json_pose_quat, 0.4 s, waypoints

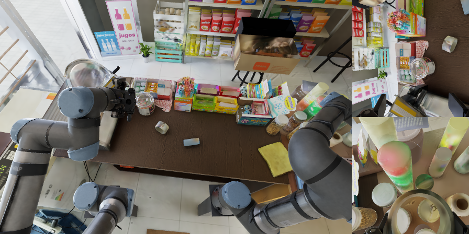R 368 -921 306, 44 -15 -89, -38 -92 -4, 82. L 334 140 509, 64 -15 -75, -75 10 -66, 88. Camera -120 -49 1085, 53 -2 -85, -1 -100 1
{"right": {"position": [0.368, -0.921, 0.306], "rotation": [0.029, 0.952, -0.192, 0.238], "gripper": 0.082}, "left": {"position": [0.334, 0.140, 0.509], "rotation": [0.207, -0.608, 0.712, -0.285], "gripper": 0.088}}

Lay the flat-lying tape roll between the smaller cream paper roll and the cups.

{"right": {"position": [0.431, -1.065, 0.177], "rotation": [-0.002, 0.978, 0.006, 0.208], "gripper": 0.042}, "left": {"rotation": [0.207, -0.608, 0.711, -0.285]}}
